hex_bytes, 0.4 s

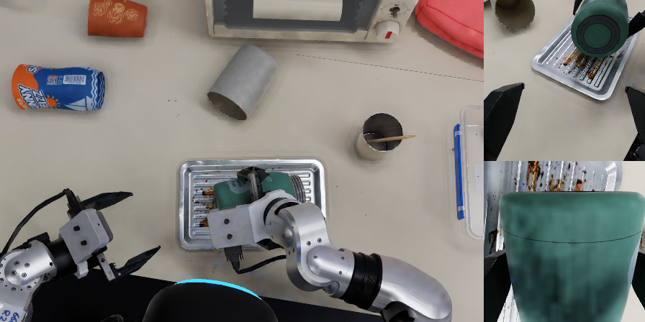R 10 890 164, -39 86 33, -18 -42 89, 78. L -141 852 127, 80 40 45, 48 1 -88, 81. Camera 940, 0 97 25, 100 0 0

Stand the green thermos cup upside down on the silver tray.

8468A46DD624B70AD28C5800800800800800800000
